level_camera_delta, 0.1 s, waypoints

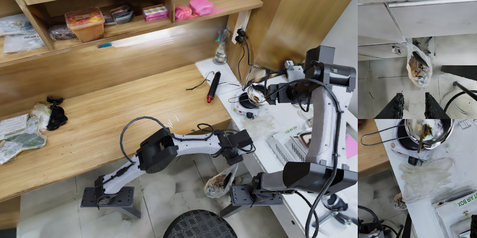R 373 549 442, 1 89 45, 100 -1 1, 94. L 262 842 337, 45 88 15, 29 2 -96, 21. Camera 857, 0 84 54, 100 0 0

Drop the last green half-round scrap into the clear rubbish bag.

R500500500 L392452587499512528501
